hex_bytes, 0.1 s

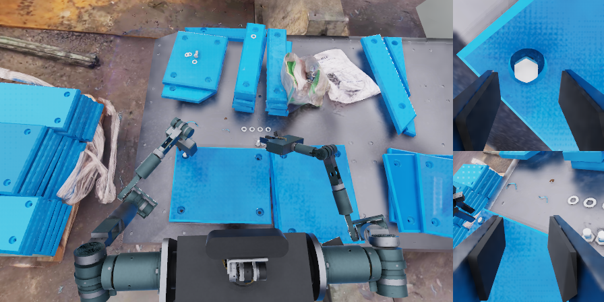R 182 1163 504, -67 58 47, 75 51 43, 30. L -205 1306 500, -1 100 -6, 80 -3 -60, 41. Camera 1396, 0 93 36, 100 -1 0

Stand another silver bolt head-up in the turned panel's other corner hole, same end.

7B59948707147677B29F58008008008008008007F9
